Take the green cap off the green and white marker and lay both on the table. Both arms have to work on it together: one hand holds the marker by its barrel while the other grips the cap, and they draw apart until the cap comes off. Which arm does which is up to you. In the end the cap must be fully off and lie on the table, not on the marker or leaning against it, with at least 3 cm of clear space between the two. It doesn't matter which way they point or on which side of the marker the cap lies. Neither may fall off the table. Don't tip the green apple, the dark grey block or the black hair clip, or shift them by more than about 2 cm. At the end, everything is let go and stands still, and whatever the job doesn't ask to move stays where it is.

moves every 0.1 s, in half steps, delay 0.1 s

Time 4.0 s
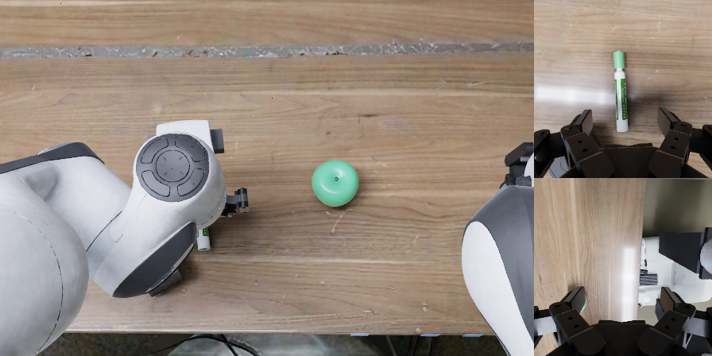C570 R563678296499600499502499400085e566593178 L475734321498599517599500511072e443590241

L498494500
L498494500
L498494498
L498494498
L498494498
L498494498
L498494498
L498494498
L498494498
L498494498
L498496498
L498498496
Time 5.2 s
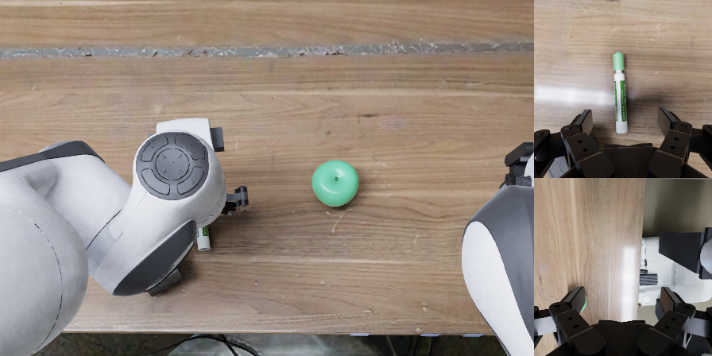C570 R563678296499600499502499400085e566593178 L475734322498599517599500511072e443590241

L498500494
L498500494
L498502494
L494518494500498500492
L492534494500498500492
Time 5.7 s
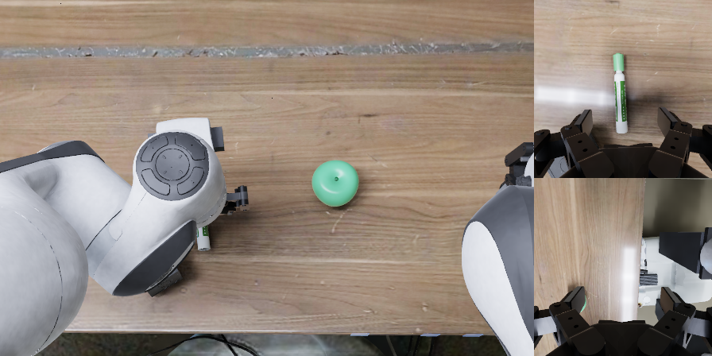C570 R563678296499600499502499400085e566593178 L475734322498598517599500510072e443590241

L492550500500496498492
L498558504
L504564508496498496500
L507560510496498494500
